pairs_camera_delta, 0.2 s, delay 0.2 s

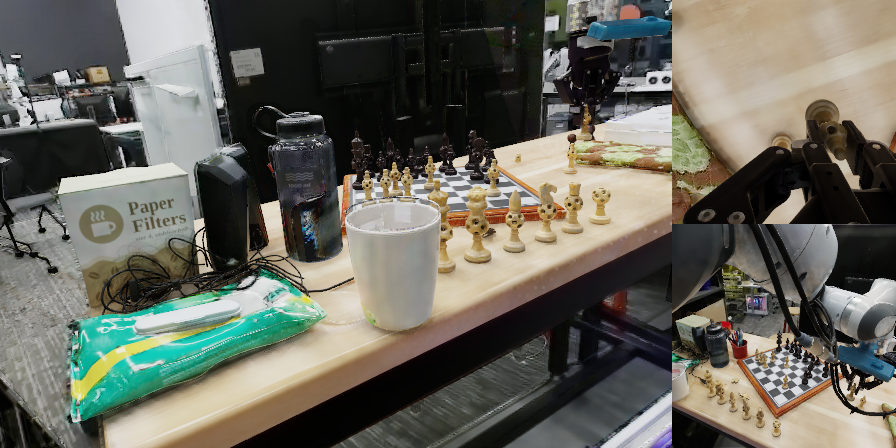R 502 -214 890, 8 95 30, -98 14 -15, 21. Camera 266, -9 -94 -33

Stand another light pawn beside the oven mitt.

position x=+46 y=+33 z=+35 rotation rx=+1.5 ry=+0.0 rz=-0.5 grip=-21
